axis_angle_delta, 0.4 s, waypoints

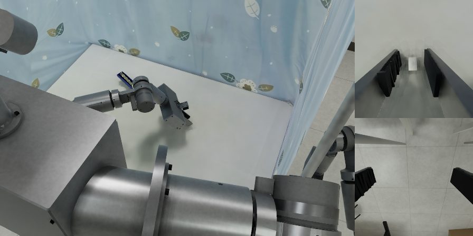R 336 -544 106, -3 -1 -100, 100 -2 -3, 96. L 547 -80 27, 35 -46 -82, -79 -61 0, 28. Camera -243 -385 1065, 58 26 -77, 41 -91 0

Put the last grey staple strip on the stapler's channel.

left position: 0.0 0.0 -1.0; rotation: 0.77 0.58 -0.27 0.3; gripper: 2.8
